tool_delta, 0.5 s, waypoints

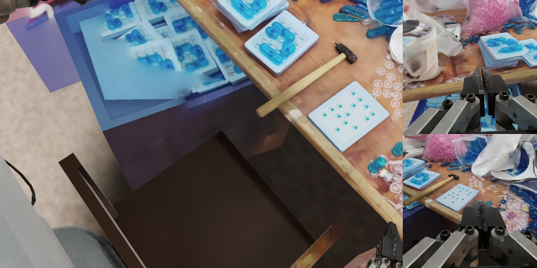R 255 590 119, 32 30 90, 94 -1 -33, 4. L -137 627 597, 82 35 45, 49 -1 -87, 2. Camera 777, 0 92 40, 100 0 0

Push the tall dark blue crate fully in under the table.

R506458541526497492496 L465483498508489496498
